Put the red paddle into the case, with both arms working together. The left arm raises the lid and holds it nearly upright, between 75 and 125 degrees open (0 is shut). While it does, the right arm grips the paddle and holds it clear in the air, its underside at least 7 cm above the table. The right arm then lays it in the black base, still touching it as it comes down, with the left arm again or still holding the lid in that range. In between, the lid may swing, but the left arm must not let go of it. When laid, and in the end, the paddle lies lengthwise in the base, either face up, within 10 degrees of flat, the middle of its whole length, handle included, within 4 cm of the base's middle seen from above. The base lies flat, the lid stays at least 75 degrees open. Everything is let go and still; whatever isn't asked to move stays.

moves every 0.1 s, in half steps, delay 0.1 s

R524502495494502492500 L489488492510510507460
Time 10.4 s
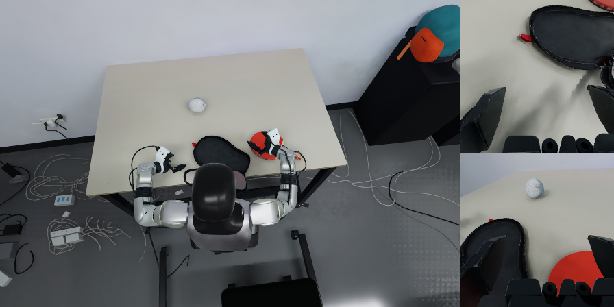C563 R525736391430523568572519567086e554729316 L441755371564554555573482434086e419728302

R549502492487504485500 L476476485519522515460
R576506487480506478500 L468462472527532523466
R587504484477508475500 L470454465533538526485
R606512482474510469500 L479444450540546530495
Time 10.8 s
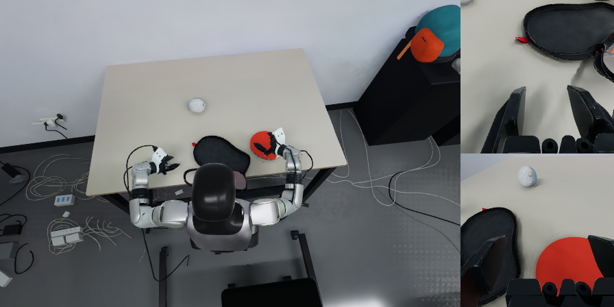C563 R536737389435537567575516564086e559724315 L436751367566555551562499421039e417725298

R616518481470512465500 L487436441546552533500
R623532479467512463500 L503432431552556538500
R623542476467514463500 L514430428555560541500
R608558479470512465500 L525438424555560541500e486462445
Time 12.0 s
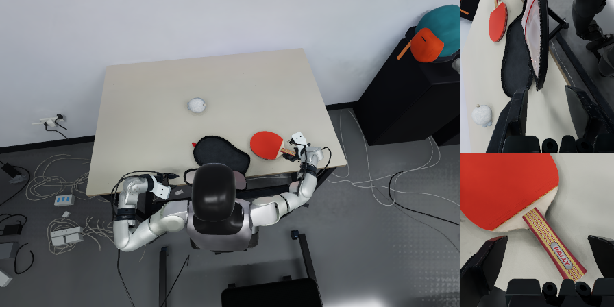C563 R568755383468580551586502551086e563713320 L446733337570563534472568432039e413714278

R506498500
R506498500
R504498501
R504498498
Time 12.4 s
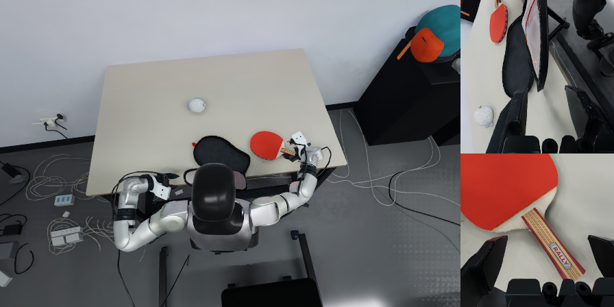C563 R569755383468580551586502551086e563713320 L446733337570563534472568432039e413714278

hold
hold
hold
hold
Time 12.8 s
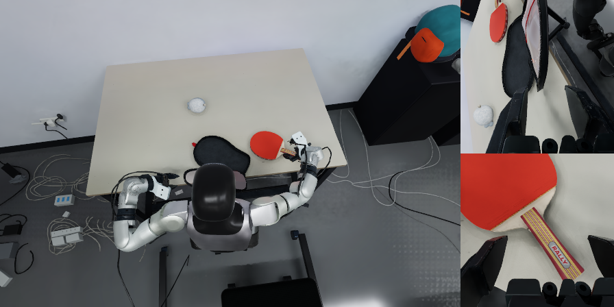C563 R569755383469580551586501551086e564713320 L446733337570563534473568432039e413714279

hold
L519512509
L537526516
L543536519
L540536516
L527528512499500504490
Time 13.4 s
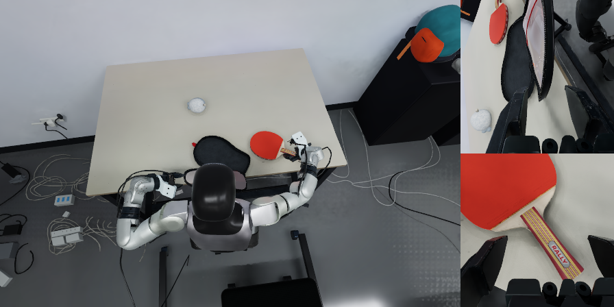C563 R569755383469580551586501551086e564713320 L452737340571562534474568431039e414716280

L517520508499500504490
L509510503500500503466
L504504501501500501471
L503500503501500501485
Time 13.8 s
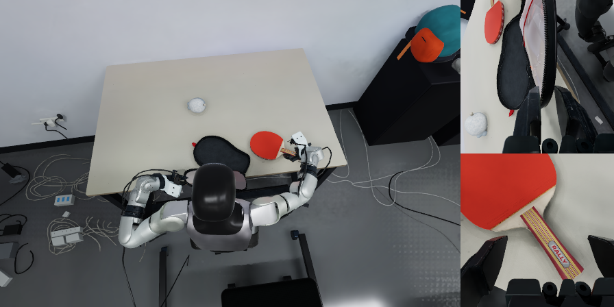C563 R569755383469580551586501551086e564713320 L455740341570563534473567431011e414718282

L501502501501500501491
L501502501501500501491
L500500500501500501491
L502492510490500502491
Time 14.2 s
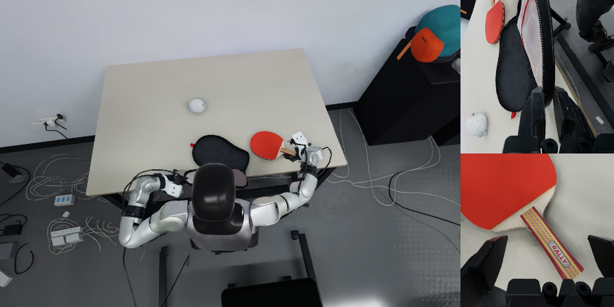C563 R569755383469580551586501551086e564713320 L455740341570563534473567431010e414717283

L502484518480500503491
L505476527468500502491
L506476528460500501491
L505480527459498499491
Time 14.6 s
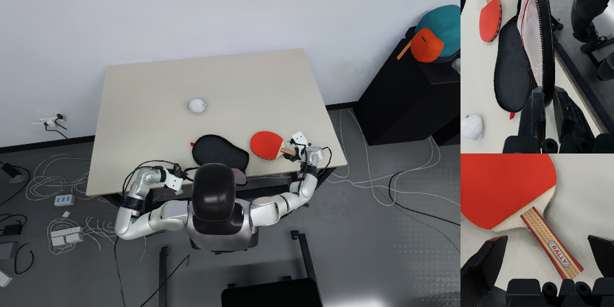C563 R569755383469580551586501551086e564713320 L455737345567569526469558425010e411714290

L503486523463496498491
L503492517470496499491
L500494511479498499491e498470531
L499496510482498499491e498472526
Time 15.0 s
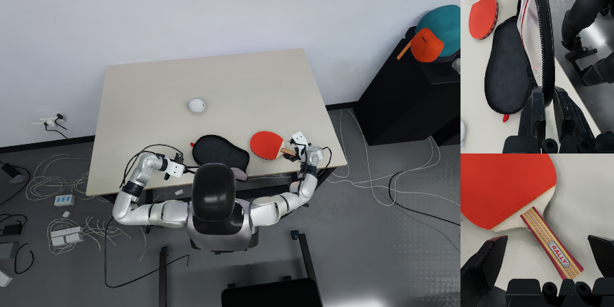C563 R569755383469580551586501551086e564713320 L456733350566574513470542415010e409708301

L500496511484498499491
L500494514484498499491
L500494514483500500491
L499494513486500500491
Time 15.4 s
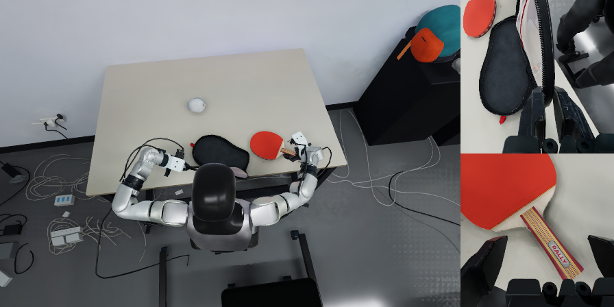C563 R569755383469580551586501551086e564713320 L456733352566575507469536412010e409705305

L499498507490498499491e500484514
Le497482503
hold
L500496503
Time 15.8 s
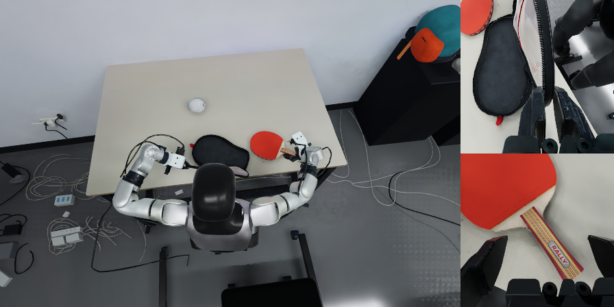C563 R569755383469580551586501551086e564713320 L456733352566575503470530410010e410704308

L499494504
L499492504
L500494503
L500494503
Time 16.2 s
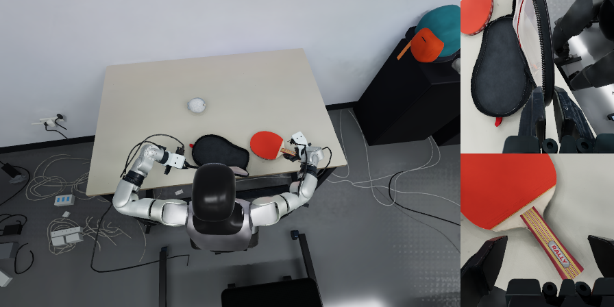C563 R569755383469580551586501551086e564713320 L456733352566575503470530409010e410704308

L500496503
L501496501
hold
hold
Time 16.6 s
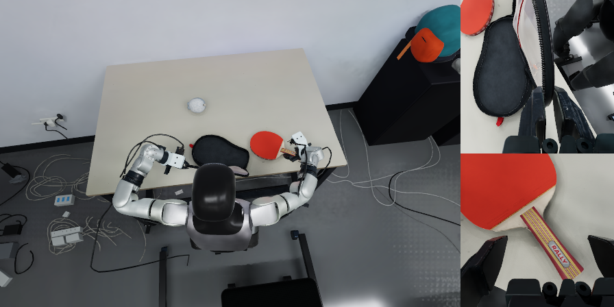C563 R569755383469580551586501551086e564713320 L456732353566575504470531410010e410703308

hold
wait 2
R501520499 L499500501500504503492
R503538497500498500500 L499500504500508503492
R503544497 L497500506500512506492
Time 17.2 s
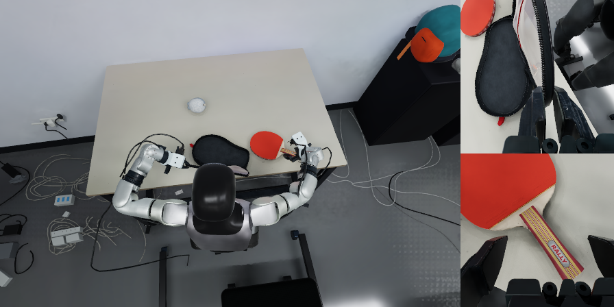C563 R570757383469580552586501550086e563714320 L456731353566575503468532411010e410703309

R500540497 L496504504499512507492
R497526500500498500490 L496504504499512507492e505486518
R496516502500498500490 L496504504499512507492e503482517
R494508503500498500460 L497506500497508503492
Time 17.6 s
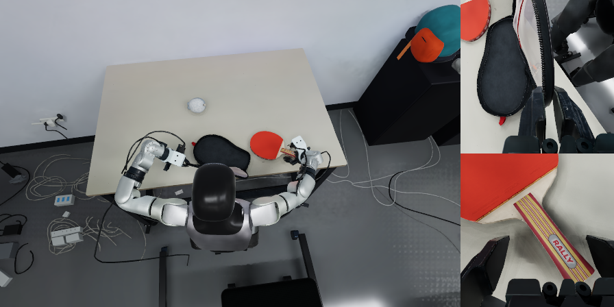C563 R570763382469580551586502550078e562715321 L456731354563577499460531414010e411703312

R494506503500498500460 L500508497
R490506502499496501460 L500506497
R490508499496496502460
R493506499497498500465
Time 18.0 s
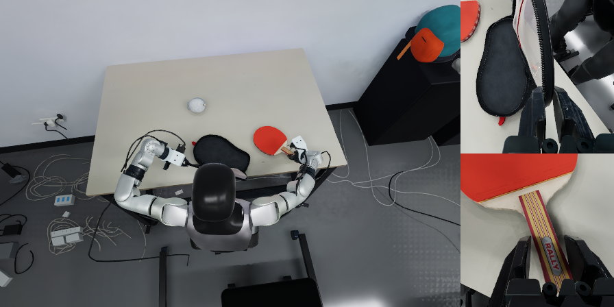C563 R571763383469580552586501551026e561715322 L456731354563577498459531414010e411702313

R494506497497500500475
R493506499499498501475
R493506499499498501475
R493484499
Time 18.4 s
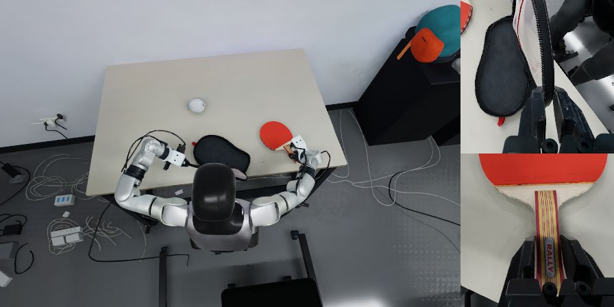C563 R571763383469580552586500551026e562715321 L456732354564577497459530414010e411702313

R493462499
R472430498499488501490
R456402505504480501490 Le497482500
R427402507506472500490 Le497478500
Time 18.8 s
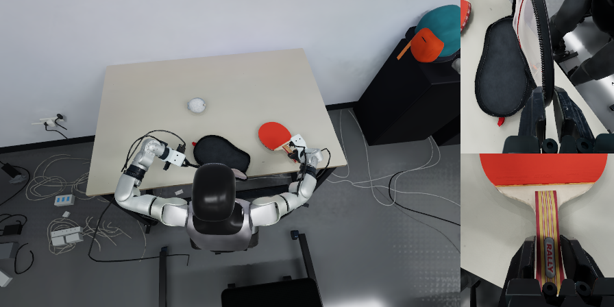C563 R567755382467582547583502556026e563713320 L456732354563577496459530414010e411702313

R410416505504470501490
R397428504504468501490
R395438502504470501490
R391454498504470501490
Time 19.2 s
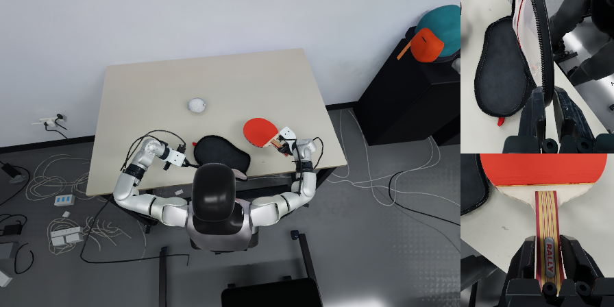C563 R550743382458581540571502571026e564711321 L456732354563577496459530414010e411700313

R387464497504470501490
R384474494504470501490
R387480491504472501490 Le500482500
R388488487504472501490 Le500480500
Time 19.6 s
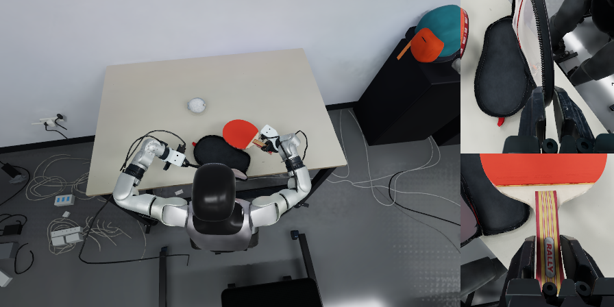C563 R529740380450581531556503583026e560711326 L456732354563577497459530414010e411699313

R389492485506472500490
R391500478506470500490
R395506474506470500490
R433502486506482500490
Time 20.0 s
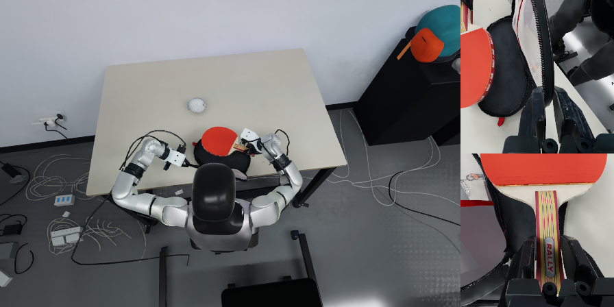C563 R509742374445581520539504592026e555713330 L456732354563577496459530414010e410697313

R472494501506494500490
R499488510506502500490
R499486510507500501490
R497484511507500501490
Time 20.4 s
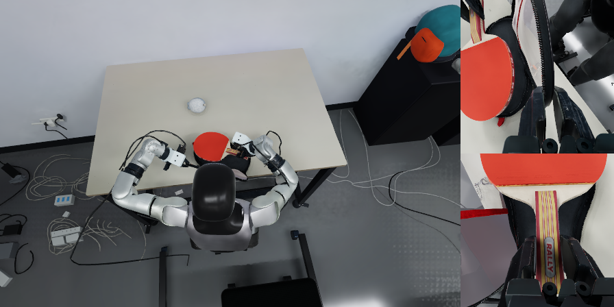C563 R506743373444581518536504593026e552715332 L456732354563577496459530414010e410697313

R497484511507500501490
R499488510506500503490
R500492506
R499496504
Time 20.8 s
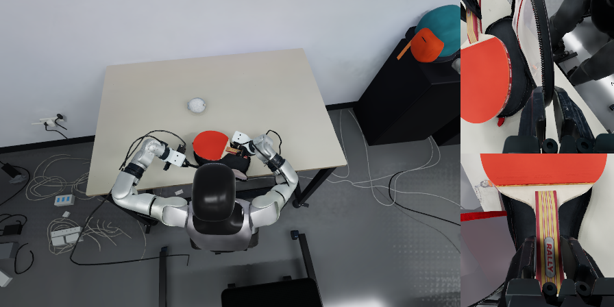C563 R505741374444580520535502594026e552714332 L456732354563577496458530414010e410697313

R501500501
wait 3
R503530503501502501490
R504558504503504503490
R503552506
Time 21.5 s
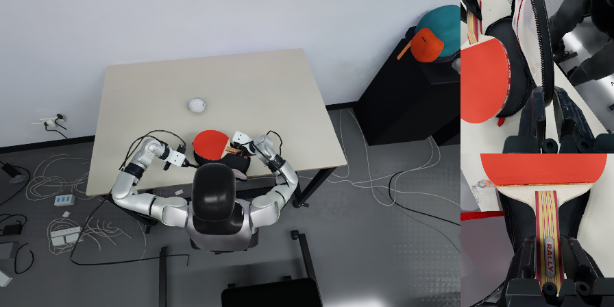C563 R506746374443580521537503593026e552717330 L456732354563577496458530414010e410697313

R500542508507500501490
R499540510507500501490
R500544506
R500534506
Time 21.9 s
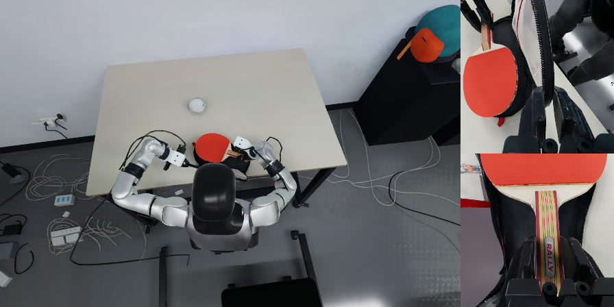C563 R507754375443579524539501592026e552722327 L456732354563577496458530414010e410697313

R497528503
R494526497
R496524496
R496520496
